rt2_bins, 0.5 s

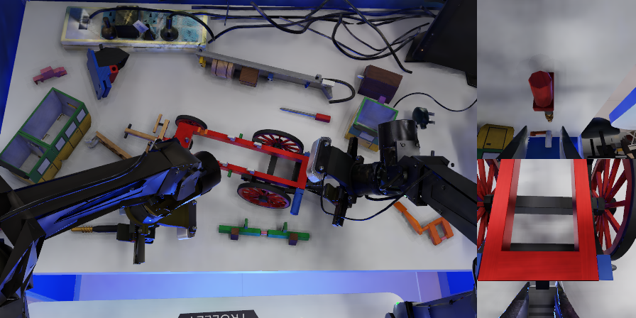R 280 -185 43, 22 67 -71, 95 -30 0, 22. L 209 156 55, 0 49 -87, -100 1 1, 28. Camera -4 10 856, 38 -7 -92, -4 -100 6

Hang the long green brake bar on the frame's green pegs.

0 128 128 128 128 128 128 255 121 98 135 76 132 123 154
